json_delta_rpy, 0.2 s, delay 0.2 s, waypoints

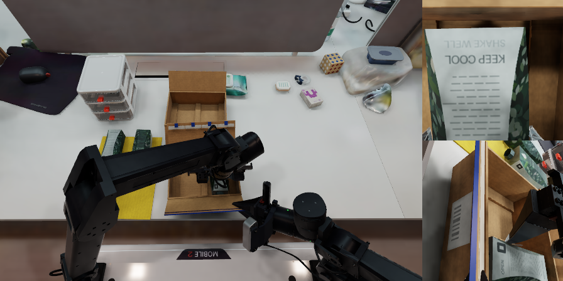R 155 -76 101, 37 85 -38, 68 3 74, 4. L 259 -32 55, 23 4 -97, 7 -100 -3, 54. Camera 0 -4 704, 50 -1 -86, -1 -100 1

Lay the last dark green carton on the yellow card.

{"right": {"position": {"x": 0.1, "y": -0.1, "z": 0.0}, "rotation": {"roll": 0.2, "pitch": 0.1, "yaw": 0.1}, "grip": 0.00}, "left": {"position": {"x": 0.2, "y": -1.8, "z": 75.5}, "rotation": {"roll": -0.7, "pitch": -0.7, "yaw": -0.5}, "grip": 0.15}}
